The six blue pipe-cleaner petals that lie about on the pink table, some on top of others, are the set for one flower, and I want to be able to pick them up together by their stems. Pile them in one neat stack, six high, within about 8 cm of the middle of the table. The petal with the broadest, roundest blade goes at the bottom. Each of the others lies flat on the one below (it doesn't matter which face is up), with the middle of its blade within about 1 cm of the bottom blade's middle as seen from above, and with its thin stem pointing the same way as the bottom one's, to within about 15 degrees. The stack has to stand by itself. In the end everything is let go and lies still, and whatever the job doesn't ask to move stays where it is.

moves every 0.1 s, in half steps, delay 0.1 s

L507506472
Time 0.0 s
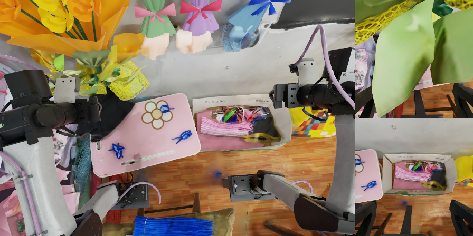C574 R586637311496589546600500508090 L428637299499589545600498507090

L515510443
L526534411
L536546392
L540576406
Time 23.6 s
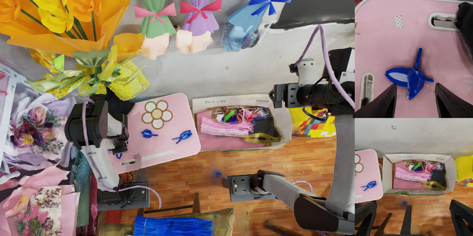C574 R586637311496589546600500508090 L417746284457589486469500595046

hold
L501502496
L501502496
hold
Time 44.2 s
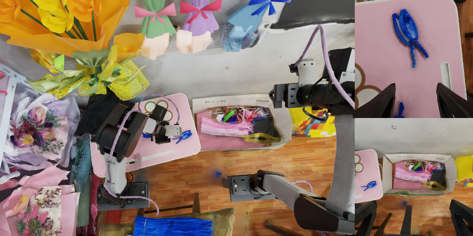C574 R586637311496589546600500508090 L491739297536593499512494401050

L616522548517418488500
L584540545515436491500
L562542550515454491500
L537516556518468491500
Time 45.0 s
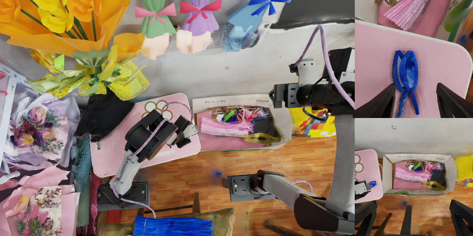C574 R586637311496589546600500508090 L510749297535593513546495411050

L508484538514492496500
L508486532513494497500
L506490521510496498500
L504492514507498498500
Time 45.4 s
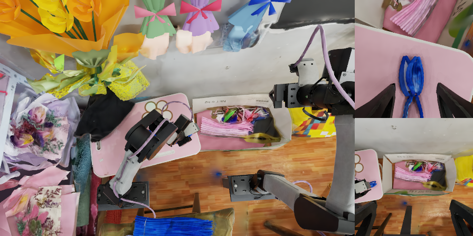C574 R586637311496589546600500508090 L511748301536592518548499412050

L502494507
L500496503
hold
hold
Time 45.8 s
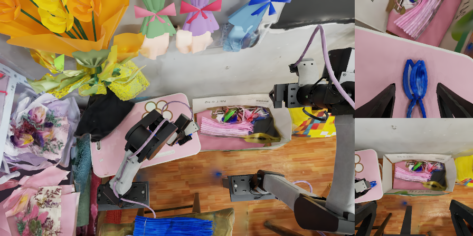C574 R586637311496589546600500508090 L512747302536591521549501413050

hold
L501510498
L504524498
L505534497498502499500
L505544494
L502544491
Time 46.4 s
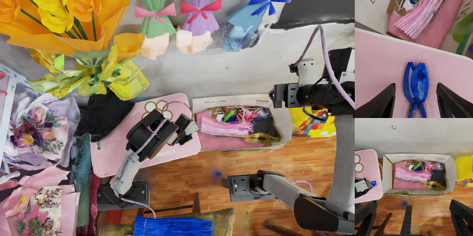C574 R586637311496589546600500508090 L512749303537590522549501413050

L503536493
L504528495
L505526494
L503524493
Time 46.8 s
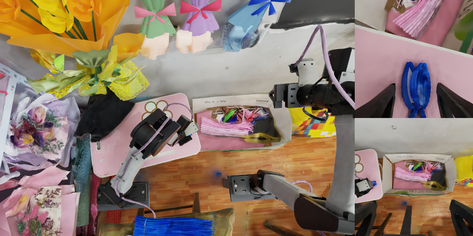C574 R586637311496589546600500508090 L512753303537590522549501413050

L502522491
L499520492
L502518491
L500518490496502499495
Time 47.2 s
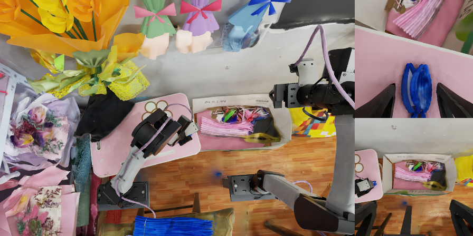C574 R586637311496589546600500508090 L512754303537590522549501413050

L500518490496502499495
L499516489496502499492
L500514490496502499492
L501506493497500500492
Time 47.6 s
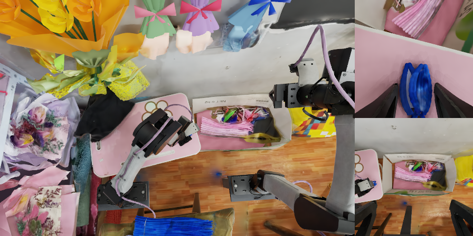C574 R586637311496589546600500508090 L512755302537590521549501413042

L503502497498500499492
L501500498500500500492
L500500500500500500492
L500500500500500500492
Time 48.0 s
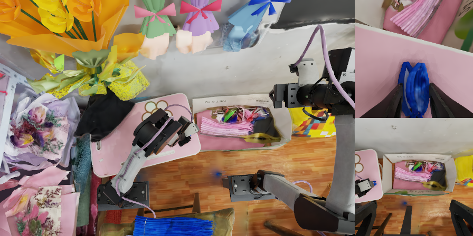C574 R586637311496589546600500508090 L512756302537591520548500412030

L500500500500500500492
L500500500500500500492
L500500500500500500495
L500500500500500500495
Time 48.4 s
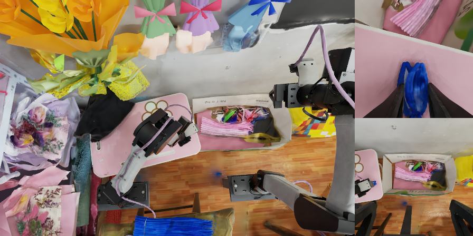C574 R586637311496589546600500508090 L512756302537590520548500412028

L494472501500484500506
L489442501500470500500
L466416504500432500500
L455394515504402501500
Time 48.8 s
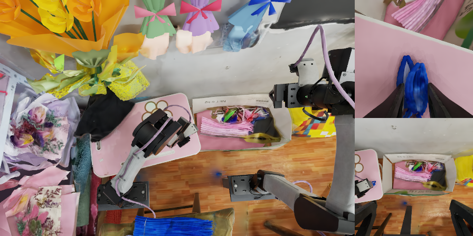C574 R586637311496589546600500508090 L510754300535591521556498417028

L436398522506378499500
L410418522504362501500
L381444514502354504500
L366458507501350506500
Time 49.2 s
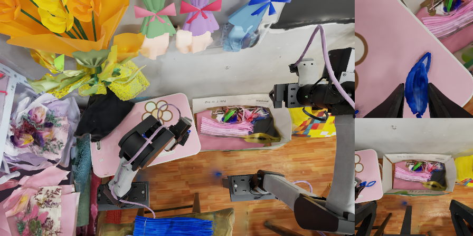C574 R586637311496589546600500508090 L503740303520591537590497458028

L358468503502350507500
L355470504502348507500
L350476504504348508500
L353478507505348509500
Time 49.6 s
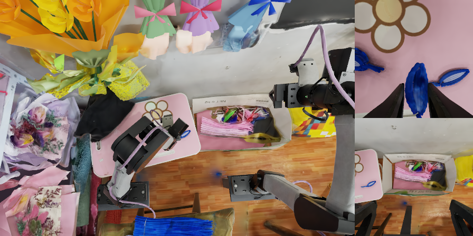C574 R586637311496589546600500508090 L486738303491592538596499527028

L356488499504350511500
L356504487500352513500
L362530473496388515500
L371546462492424516500
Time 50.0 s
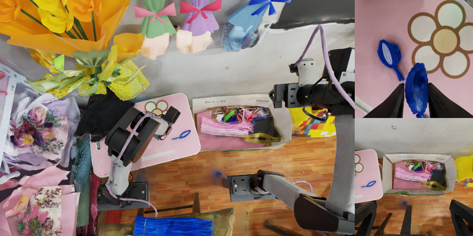C574 R586637311496589546600500508090 L470738309470592525553495584028

L408546461492462516500
L444542470496482515500
L471532482499494514500
L479524488500498513500
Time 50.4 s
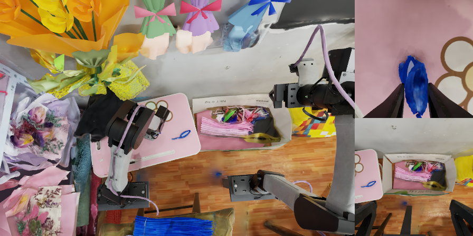C574 R586637311496589546600500508090 L458746305463592513531499595028

L480516489498500512500
L482510493498500512500
L484504495498500512500
L482502493498500512500
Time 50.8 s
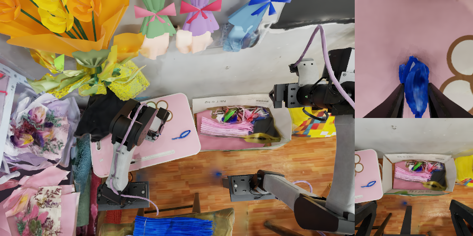C574 R586637311496589546600500508090 L458750305463592513530499595028

L482500491498502512500
L479500488497502513500
L480498486497502513500
L479496485494502513500
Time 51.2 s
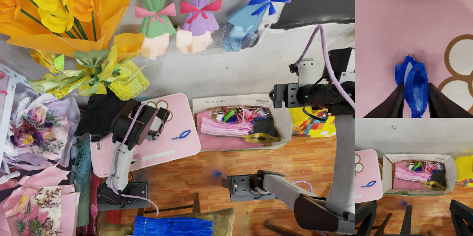C574 R586637311496589546600500508090 L458751306463592514530497595028

L479494485494502513500
L479494485494502513500
L479494485494502513500
L480494484496502512500
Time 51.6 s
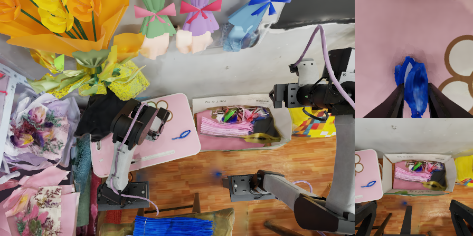C574 R586637311496589546600500508090 L457751306462592514530497595028

L484496485495500509500
L490498487495500506500
L493500489
L498500493
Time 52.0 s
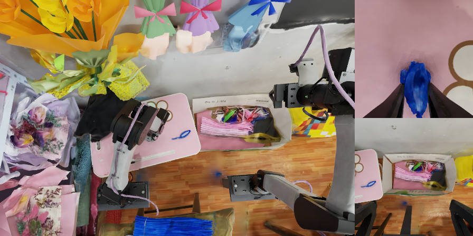C574 R586637311496589546600500508090 L455750305458590513530500595028

hold
hold
hold
hold
L502502501501500498521
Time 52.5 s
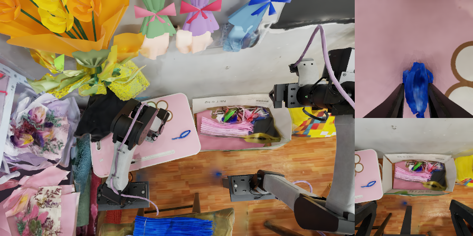C574 R586637311496589546600500508090 L455750304458590512530501595028

L500502500501500498521
L502502501501500498513
L503500503
L503500505
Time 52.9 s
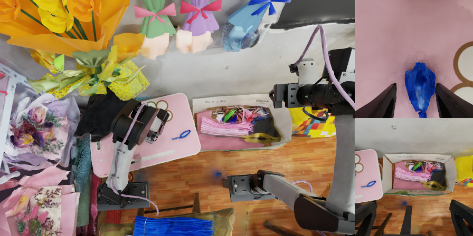C574 R586637311496589546600500508090 L455750303458590512530502595047

L503500505
L502490504
L503480503
L513452503500520497500
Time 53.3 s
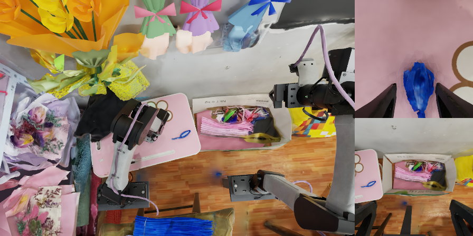C574 R586637311496589546600500508090 L455750304458590512530501595047

L526422506499538494500
L558410514498574490500
L586414524497602487500
L606438522493624487500
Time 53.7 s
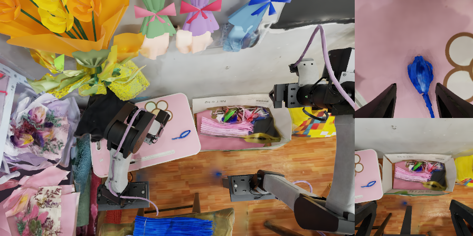C574 R586637311496589546600500508090 L458742302462591519549502587047

L613456517490632487500
L620468520487636487500
L628472524489640488500
L633478523489642488500
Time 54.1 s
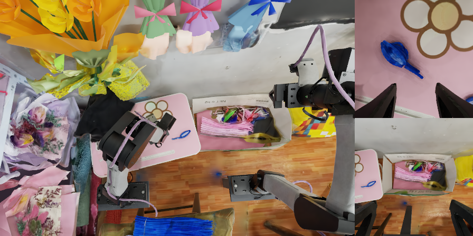C574 R586637311496589546600500508090 L472737301482594528591506542047

L638480524492642488500
L639490525490642490500
L632504515489644494500
L620530502487644500500
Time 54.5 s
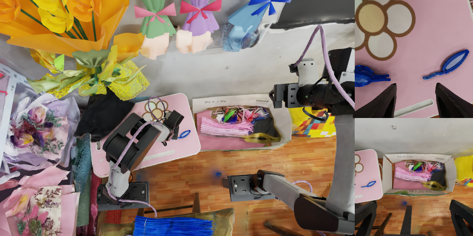C574 R586637311496589546600500508090 L491736304504597526597503475047

L607544492486642504500
L586554490489604501500
L568556493494566498500
L543534494497534495500
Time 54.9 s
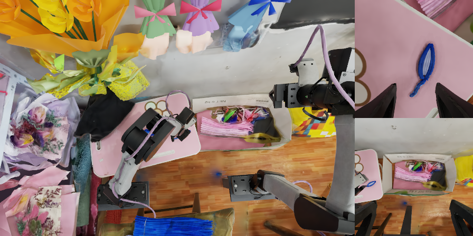C574 R586637311496589546600500508090 L505745304512598514566502425047

L528512500498518493500
L527492511503510490500
L527486517504506488500
L526486516503504490500
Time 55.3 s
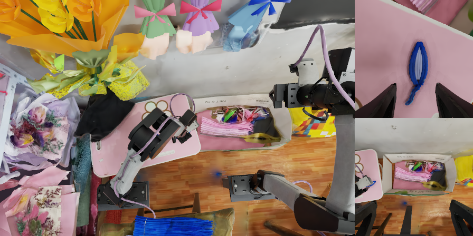C574 R586637311496589546600500508090 L506749302511599510559501419047

L524486515503504490500
L523488513502502491500
L515490507501502493500
L509492505
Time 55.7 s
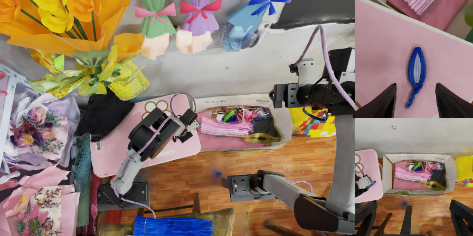C574 R586637311496589546600500508090 L508749303514599510557500418047

L505494504
L502494504
L501494506
L502494504
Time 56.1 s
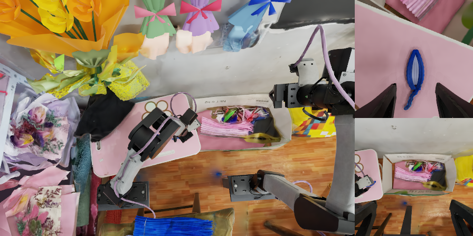C574 R586637311496589546600500508090 L509748303515598509557499418047

L502496504
L502496504
L502496504
L502496504
L502496504
L502496504
L503496503
L502496501
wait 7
L498514499
L498528499
L500540497
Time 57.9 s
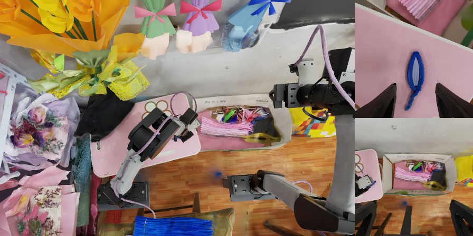C574 R586637311496589546600500508090 L510748304516598510557499418047

L498550496
L492558491
L486560486495500506500
L485554483495500506500
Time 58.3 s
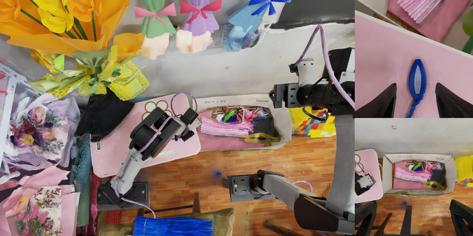C574 R586637311496589546600500508090 L511750305518598512557500418047

L487548487
L489544488
L487542487
L487540484496500505500
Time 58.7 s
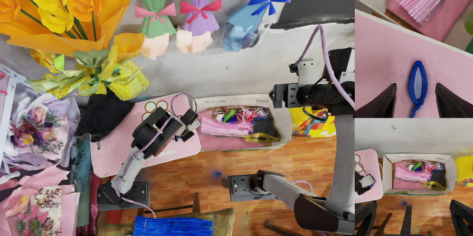C574 R586637311496589546600500508090 L511753305518598512557500418047

L485538483495500506500
L484536482495500506495
L482538481495500506495
L482538481495500506492
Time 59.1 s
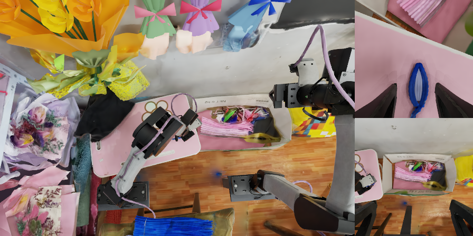C574 R586637311496589546600500508090 L511753306518597513557500418045

L484532482495500506492
L490518487496500505492
L497504495499500502492
L500500497500500500492
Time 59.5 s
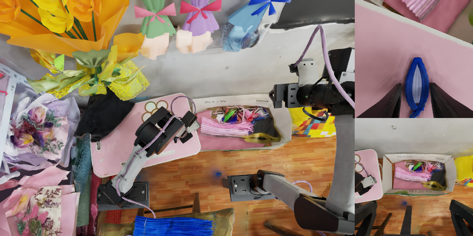C574 R586637311496589546600500508090 L509757304516598510557499418034

L500500497500500500492
L500500497500500500492
L498500499499500502492
L498500496499500502492
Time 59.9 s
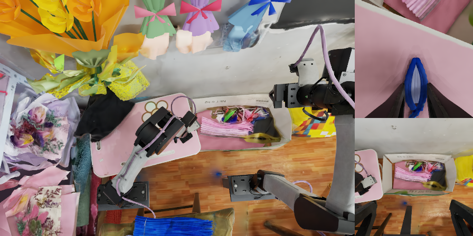C574 R586637311496589546600500508090 L510757304516598511557500418026

L498500499500500500495
L498500499500500500506
L494472498497486500500
L491444498497470500500
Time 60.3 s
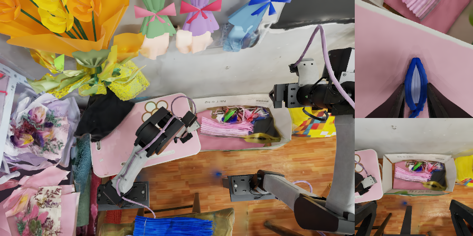C574 R586637311496589546600500508090 L510757304516598511557500418026

L480420502498434499500
L476398511503404497500
L465394521507380498500
L448404520507368498500
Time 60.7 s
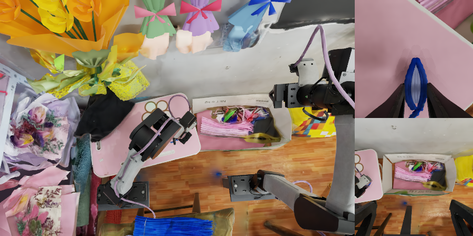C574 R586637311496589546600500508090 L506749302511599513578499438026

L426424515503360500500
L407438510502356501500
L397450509502354501500
L389456513503352503500
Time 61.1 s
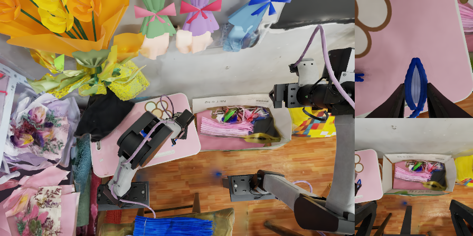C574 R586637311496589546600500508090 L497739302501598517600500496026

L389462513504352501500
L392468510504352501500
L390476506506354502500
L389480503505354504500
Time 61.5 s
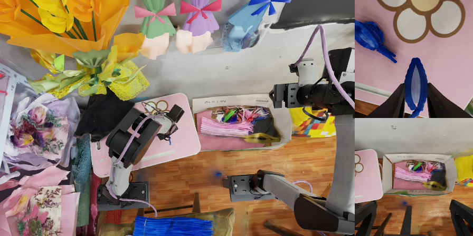C574 R586637311496589546600500508090 L482737304489599513578501562026

L392490500505356504500
L393496498503356505500
L403516496502392504500
L410536494501426506500
